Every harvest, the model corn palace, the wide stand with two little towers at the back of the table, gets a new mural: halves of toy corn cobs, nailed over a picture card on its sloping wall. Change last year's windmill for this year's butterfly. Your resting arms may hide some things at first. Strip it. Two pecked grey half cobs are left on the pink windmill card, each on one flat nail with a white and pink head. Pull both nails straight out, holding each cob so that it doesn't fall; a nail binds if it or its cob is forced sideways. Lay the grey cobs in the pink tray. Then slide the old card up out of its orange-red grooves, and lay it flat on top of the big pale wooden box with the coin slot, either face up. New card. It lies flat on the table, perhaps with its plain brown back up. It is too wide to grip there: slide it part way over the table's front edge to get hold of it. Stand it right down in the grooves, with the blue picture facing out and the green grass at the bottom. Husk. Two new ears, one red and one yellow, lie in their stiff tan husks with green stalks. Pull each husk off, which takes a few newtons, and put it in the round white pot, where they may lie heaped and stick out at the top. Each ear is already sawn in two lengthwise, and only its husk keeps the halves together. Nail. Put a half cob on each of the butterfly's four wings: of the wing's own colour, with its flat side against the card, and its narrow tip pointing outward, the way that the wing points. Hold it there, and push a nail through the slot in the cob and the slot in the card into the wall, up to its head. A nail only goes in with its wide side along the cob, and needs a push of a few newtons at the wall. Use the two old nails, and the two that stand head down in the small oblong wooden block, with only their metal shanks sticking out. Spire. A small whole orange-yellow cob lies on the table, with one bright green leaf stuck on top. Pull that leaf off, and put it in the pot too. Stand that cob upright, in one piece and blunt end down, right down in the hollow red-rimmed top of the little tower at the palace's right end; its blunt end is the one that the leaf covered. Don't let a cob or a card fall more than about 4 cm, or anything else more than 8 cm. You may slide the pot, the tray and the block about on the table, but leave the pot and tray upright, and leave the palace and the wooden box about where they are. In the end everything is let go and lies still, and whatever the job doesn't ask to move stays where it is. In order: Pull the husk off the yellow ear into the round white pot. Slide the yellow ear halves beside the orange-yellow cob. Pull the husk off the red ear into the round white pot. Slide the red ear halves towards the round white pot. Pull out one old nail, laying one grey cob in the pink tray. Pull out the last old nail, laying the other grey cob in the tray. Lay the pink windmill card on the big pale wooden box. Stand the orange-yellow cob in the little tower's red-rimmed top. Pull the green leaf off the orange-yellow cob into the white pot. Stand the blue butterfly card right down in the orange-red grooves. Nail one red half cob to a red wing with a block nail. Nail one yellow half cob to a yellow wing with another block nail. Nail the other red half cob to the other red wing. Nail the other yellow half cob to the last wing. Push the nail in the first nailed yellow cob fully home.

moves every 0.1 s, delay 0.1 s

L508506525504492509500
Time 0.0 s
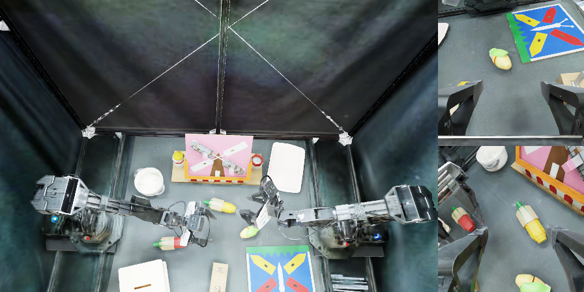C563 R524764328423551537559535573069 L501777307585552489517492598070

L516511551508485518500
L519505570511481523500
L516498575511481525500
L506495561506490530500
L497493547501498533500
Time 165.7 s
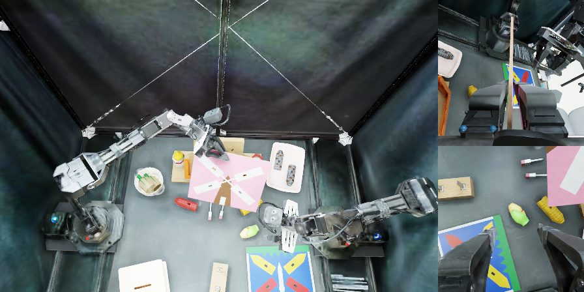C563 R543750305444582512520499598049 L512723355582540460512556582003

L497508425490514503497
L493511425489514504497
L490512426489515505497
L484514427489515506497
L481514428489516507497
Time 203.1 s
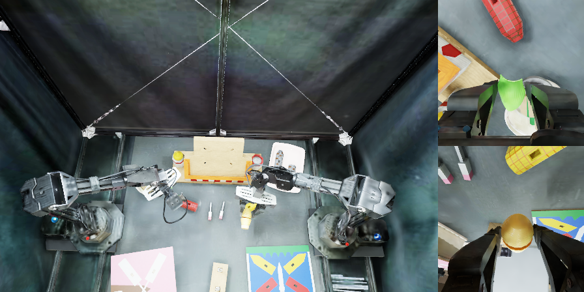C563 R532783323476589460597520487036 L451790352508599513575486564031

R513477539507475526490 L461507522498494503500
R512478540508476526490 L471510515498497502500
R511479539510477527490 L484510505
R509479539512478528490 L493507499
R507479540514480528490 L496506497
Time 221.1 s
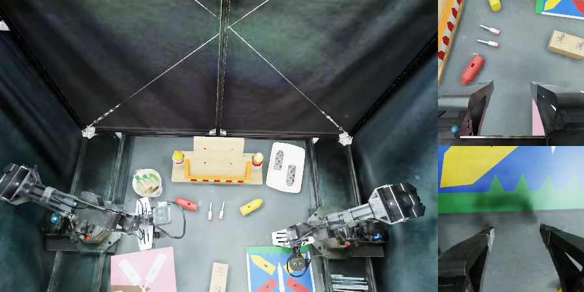C563 R572808305498600499400497495054 L463749305555583510482500598043

R503504500
R503503500
R503503500
R503503500
R503502500
R503502500
R503503500
R502502501
R503502500
R503502500
R502502501
R503502500
R504503496
R504503492500501499500
R504503490
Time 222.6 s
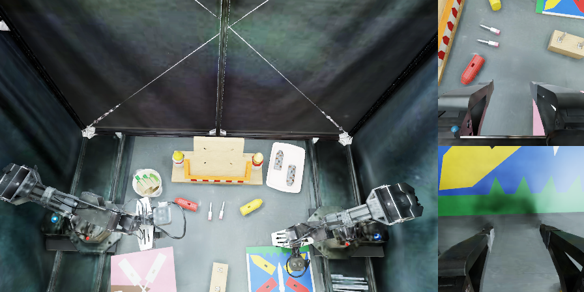C563 R572809304498600499400498496054 L463749305555583510482500598043

R504503490
R504502490500501499500
R505502490
R505501490500502499500
R505501491500503499500
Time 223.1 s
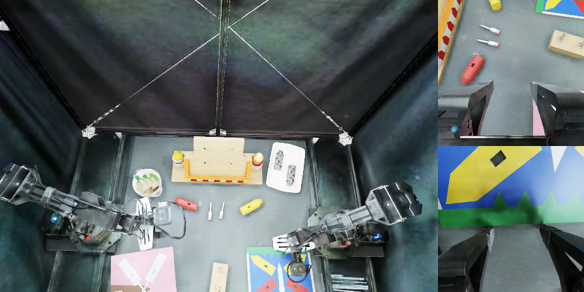C563 R573809300499600499400499498054 L463749305555583510482500598043

R505501491500503499500
R505501491500503500500
R505501491500503500500
R506502491500503499500
R506502491500502499500
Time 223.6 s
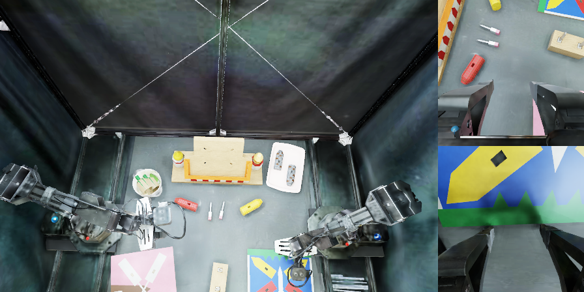C563 R575809297499600499400499503054 L463749305555583510482500598043

R505501491500503499500
R505501491
R504501491500503500500
R504501490500503500500
R503501490500503500500
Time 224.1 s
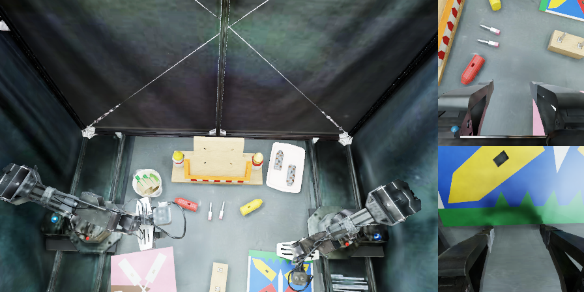C563 R577809294499600498400499509054 L463749305555583510482500598043

R503501490500502500500
R503501490501502500500
R501501489500503500500
R500501489500503500500
R500500489
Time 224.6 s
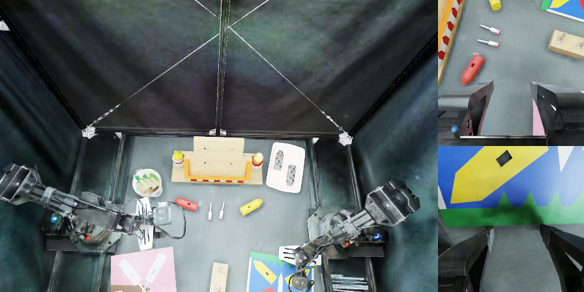C563 R579810290499600499401500515054 L463749305555583510482500598043

R501500488500502500500
R501500487500503500500
R501500488500503500500
R501500488500503500500
R501501488500503500500
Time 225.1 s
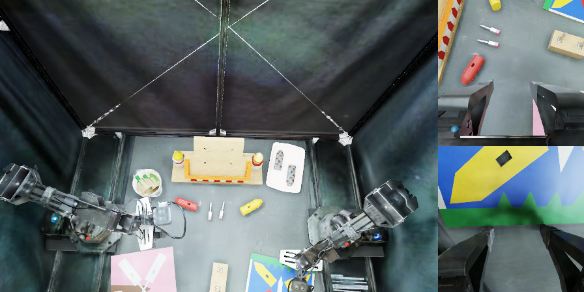C563 R579810286499600500402500521054 L463749305555583510482500598043

R500500491
R500501492499501500500
R500500491499502500500
R500501491
R500500489500501501500
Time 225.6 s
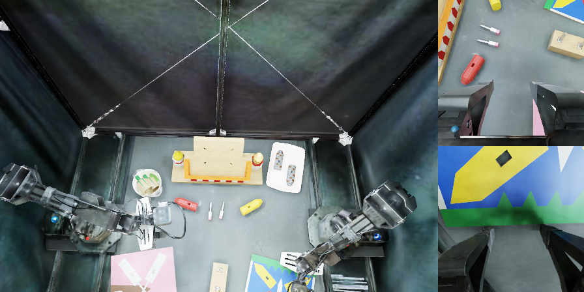C563 R580810283500600500403500525054 L463749305555583510482500598043

R500500489500501501500
R500501490
R499501494
R498500495
R499500496
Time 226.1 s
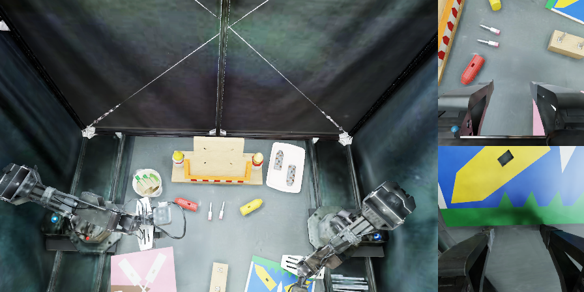C563 R580810281499600500404499527055 L463749305555583510482500598043

R499500496
R499500497
R498500496
R499500496
R499500496
R499500497
R498500496
R499500497
R499500497
R499500496
R498500497
R500486500499500500491
R501471505500500500491
R499461505501491501494
R497459504502482502500
R494465498504471503500
R493472491505464504500
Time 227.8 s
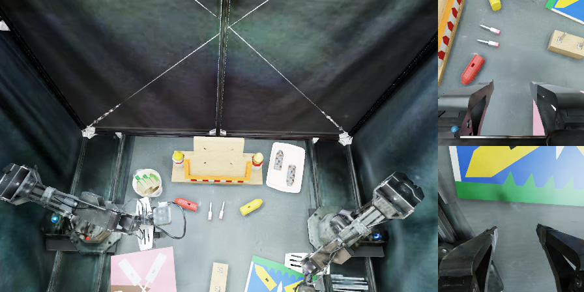C563 R581797283499600502401499513046 L463749305555583510482500598043

R493478486506460503500
R492482484506459503500
R491484482507459503500
R492486481508459503500
R493487479508460503500
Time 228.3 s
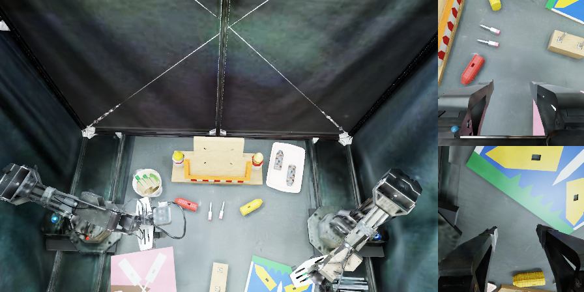C563 R578789278492599509412497453046 L463749305555583510482500598043

R493488477508459503500
R494489476509459502500
R495490475510460502500
R496490472510460503500
R497490471510460503500
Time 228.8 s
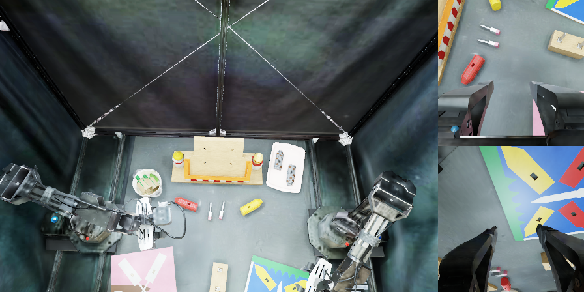C563 R576784269483597514457506410046 L463749305555583510482500598043

R499491469511460503500
R500492468511460503500
R502493466511460503500
R503494466512460504500
R506495464512460504500
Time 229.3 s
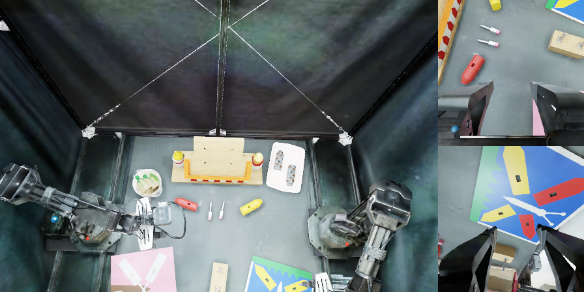C563 R576782256470594516517521404046 L463749305555583510482500598043

R507495463513460505500
R510497462513461505500
R512498462513461505500
R514502460514461506500
R516505459514461506500
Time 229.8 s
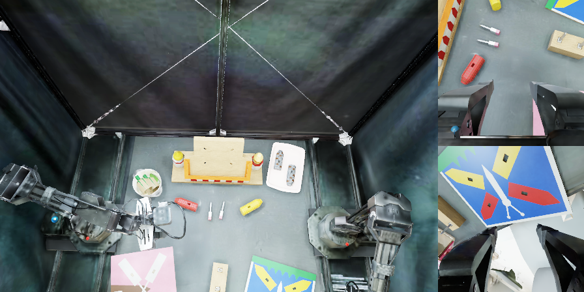C563 R580782241457589513566541437046 L463749305555583510482500598043

R515515462513466506500
R512523466511472505500
R506529476506483503500
R500532483503492502500
R497534488501497501500
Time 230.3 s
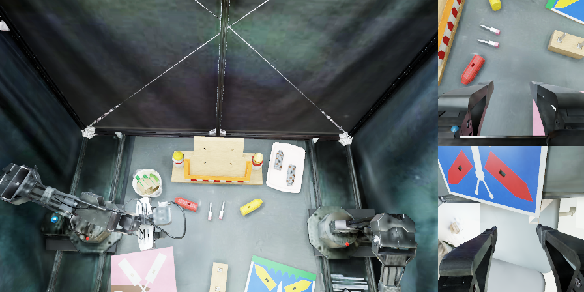C563 R586792228448585508582552475046 L463749305555583510482500598043

R496536491
R497522494
R497509498
R498502500
R498500501
